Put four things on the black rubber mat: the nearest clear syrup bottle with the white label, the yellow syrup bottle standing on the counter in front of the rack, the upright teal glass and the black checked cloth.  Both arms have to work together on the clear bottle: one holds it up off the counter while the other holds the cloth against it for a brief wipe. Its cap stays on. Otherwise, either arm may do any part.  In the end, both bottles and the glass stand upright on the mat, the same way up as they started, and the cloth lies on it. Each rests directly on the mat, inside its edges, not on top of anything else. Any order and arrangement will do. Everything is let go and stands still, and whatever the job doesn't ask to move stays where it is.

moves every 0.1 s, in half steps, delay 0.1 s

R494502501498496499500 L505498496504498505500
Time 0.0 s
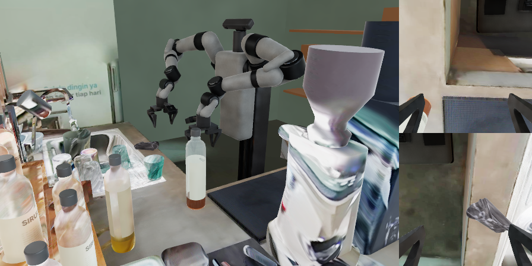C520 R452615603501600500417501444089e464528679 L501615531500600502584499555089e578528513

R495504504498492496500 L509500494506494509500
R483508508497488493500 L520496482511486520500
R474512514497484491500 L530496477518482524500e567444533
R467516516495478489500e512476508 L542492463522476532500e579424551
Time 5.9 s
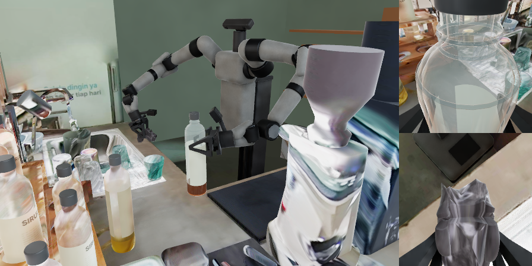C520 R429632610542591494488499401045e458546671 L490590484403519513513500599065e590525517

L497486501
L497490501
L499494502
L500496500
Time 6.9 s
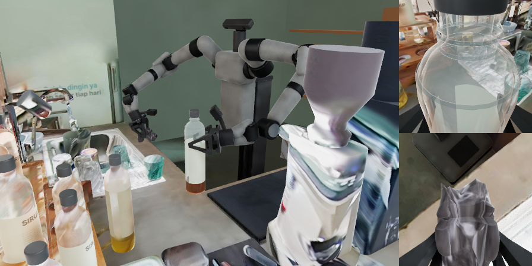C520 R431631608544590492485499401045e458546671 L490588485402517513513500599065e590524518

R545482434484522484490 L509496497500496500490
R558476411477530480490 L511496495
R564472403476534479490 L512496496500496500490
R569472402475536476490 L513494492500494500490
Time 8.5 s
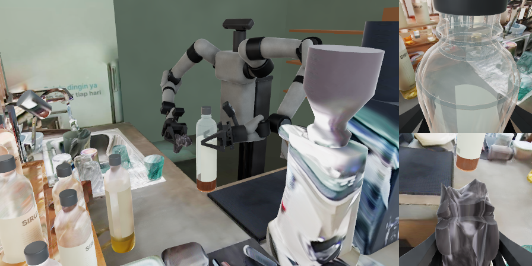C520 R483611533535529411409488460045e462571659 L500585481402517504504500600065e594519521

R575470396479530478490 L508498496
R565478397482528480490 L504498498
R560482398484524482490
R546490403487518487490
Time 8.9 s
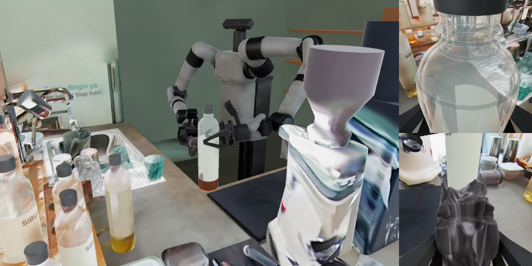C520 R496606513521513403403497478045e471587645 L501584481402517503503500600065e595518522

R538498409491514492490e568560421
R520516424495508497490e561544435
R512528436498506496490
R505540453
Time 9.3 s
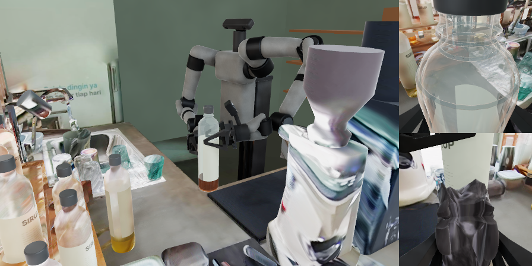C520 R502609498517510402401500483045e482596631 L501584480402517502502500600065e595518522

R503544461
R504546469
R502546472 L497504505
R500536478 L498504506
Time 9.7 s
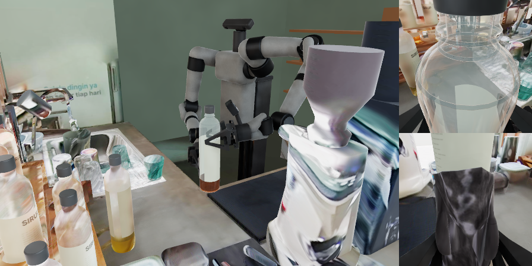C520 R503619492516510402401500484045e486598625 L501583479402517500500501600065e595517522

R502536487 L501504503
R502530494
R499524497 L502504501
R498508496
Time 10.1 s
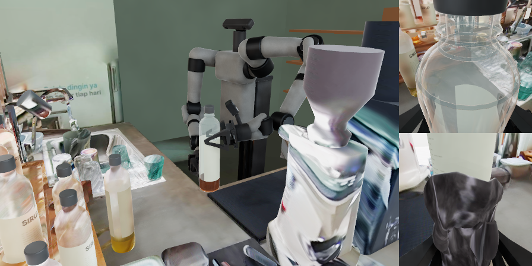C520 R504624491516509402401500484045e489599622 L501584479402518501501501600065e595517522

R498504496
R498502496
R497502498
hold
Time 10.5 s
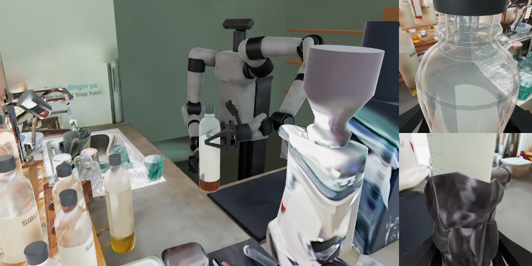C520 R504625491516509402401500484045e490599622 L502584479402518501501501600065e595517522

hold
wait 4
R498492499
R498484499
R500468500
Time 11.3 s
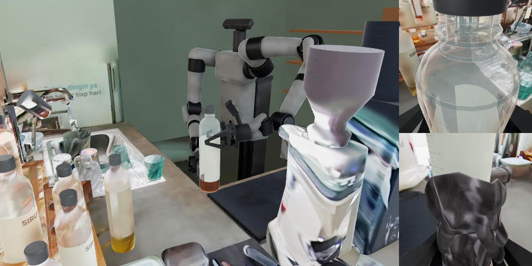C520 R504625491516510402401500484045e489599622 L502584479402518501501501600065e595517522

R503452499
R499440497
R502440497
R507462497
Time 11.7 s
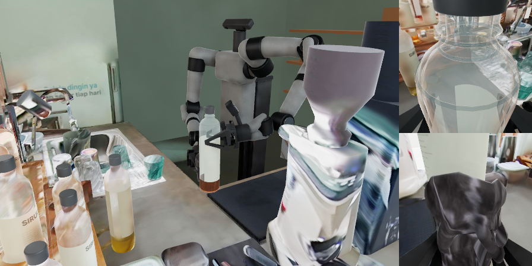C520 R502617490515510402401501485045e488598622 L502584480402518501501501600065e595517522

R506474495
R506500495
R506516495
R508530496
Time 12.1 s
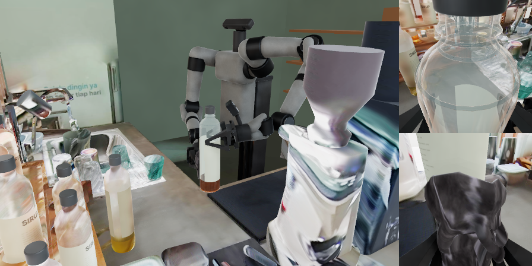C520 R502616489515509402401500485045e487598622 L502584479402518500501501600065e595517522

R509546501 L496498502
R507540505 L495498504
R508522506 L495498504
R509484501 L497498501
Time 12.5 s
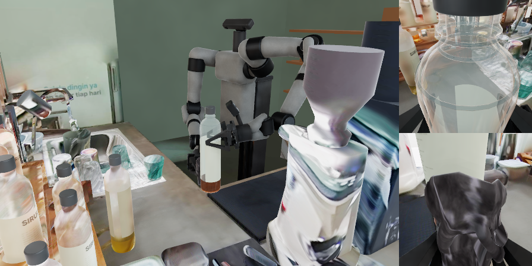C520 R502622489515510402401500485045e489598621 L502584479402518500501501600065e595517522

R507464500
R506450499
R505440496
R507446497e497500505
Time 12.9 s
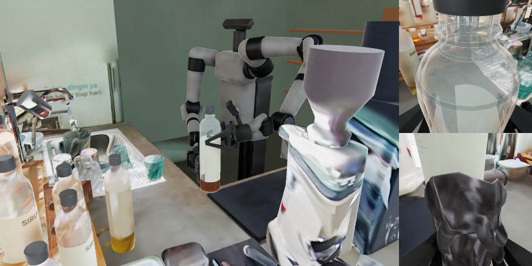C520 R502618490515512402401501485044e488598622 L502584479402518501501501600065e595517522

R508452498e499502504
R508464498496498499490
R508474498
R509480497
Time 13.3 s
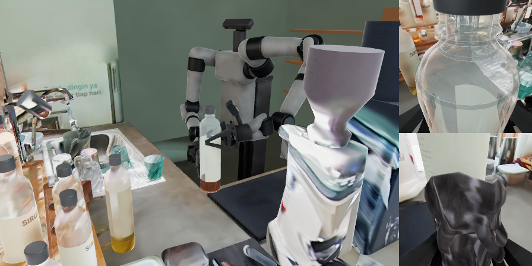C520 R502614490515512402401500485044e487598623 L502584479402518500501501600065e595517522

R508482498
R500500500500500500490
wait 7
R500502507
R499504516 L500500500500498500490
R515512532502490501490 L509502494500494500490
R531518543502482501490 L521504487500488500490
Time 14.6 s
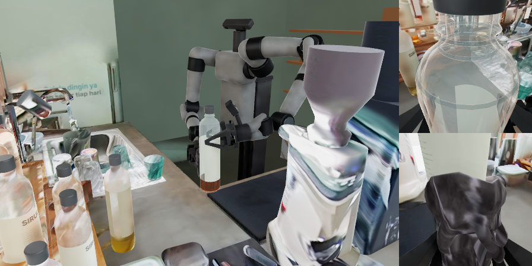C520 R503613491516511402401500484044e486598625 L501584480402517501501500600065e595517523

R563532553505466503490 L540508477500478500490
R584536557507454505490 L552512470500474500490
R603534555508448506490 L565512457498468499490
R610532551508446506490 L570512454498464499490
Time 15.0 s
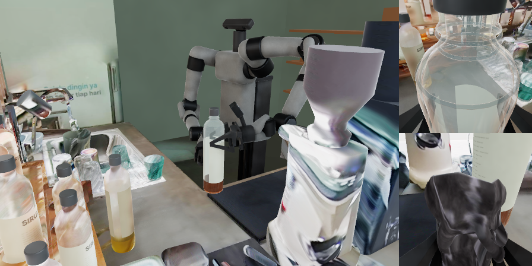C520 R519620502543516411410499456044e483597629 L508586477402516489489500599065e596516524

R620534543508446506490 L571512456499462497490
R621536536508450506490 L571512459501464498490
R624536531505458506490 L571510459498464499490
R627530526504460505490 L574510456498464499490
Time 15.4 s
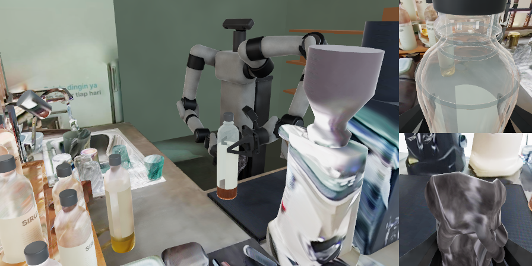C520 R544626509570521432431499428044e484595625 L519588471407517468467499594065e597515525

R619532518507466505490 L573514460499466497490
R610534509507472505490e550514459 L573514460498466499490
R592538497507482507490e554514460 L573518460498470499490
R580544489509490508490 L572524462499476497490
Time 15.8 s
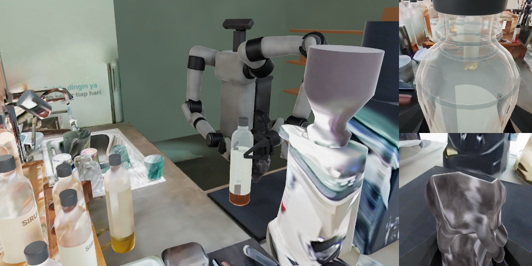C520 R565633511581527448446499416044e491596616 L530591465414516451450499587065e598516525

R562542484510494514490 L560530468499484497490
R547540481514498519490 L547532477499492497490
R526536486519500530490 L535532485
R516532491523502537490 L523532491
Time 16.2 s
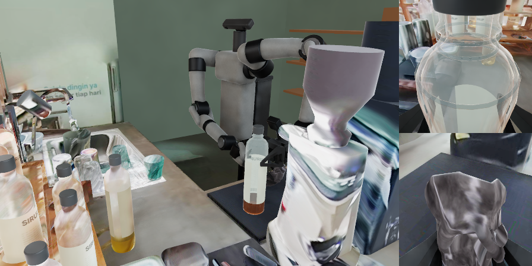C520 R575641508578542454449501414044e499594607 L539596460418517445444500583065e597518524

R506518495526500544490 L516528494
R496518499528500551490 L512524493
R489516498526502547490 L509516494
R489516498522502542490 L511508491
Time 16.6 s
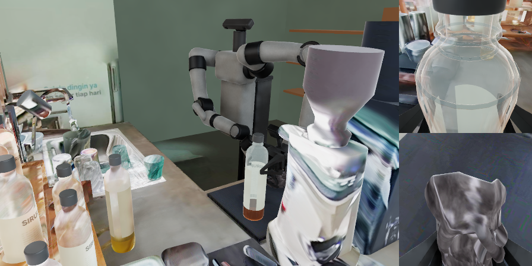C520 R577643508560572465449501414044e503588598 L538601461418517446445498584065e596522522

R494510498515500527490 L512504489
R496508502512500518490 L514504490
R497510505508500510490 L516504491
R498510506e509508504 L517504490
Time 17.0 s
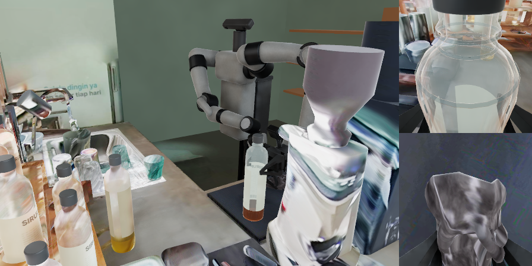C520 R576644507549582470448500414044e507583592 L538601461417517446445499584064e595523521

R498510506e504510508 L516502491
R502508508 L517502490498496496490
R499508509 L512504493
R498508506 L509502494
